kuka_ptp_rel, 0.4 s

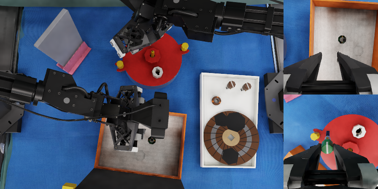R joints -15 19 -7 -1 58 38, 130 27 177, 8 32 -94, 59 -78 -21, 19. L joints -9 8 15 2 36 -7, -74 3 139, -5 -42 -91, -100 7 2, 27. Camera -141 -7 792, 21 2 -98, 1 -100 -2

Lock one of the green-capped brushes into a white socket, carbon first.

R: PTP_REL {A1 -4.61, A2 7.98, A3 -15.61, A4 0.38, A5 22.28, A6 9.61}
R: GRIP(0.0)
L: PTP_REL {A1 -2.49, A2 16.83, A3 -25.14, A4 -0.85, A5 27.61, A6 -1.74}
L: GRIP(28.0)
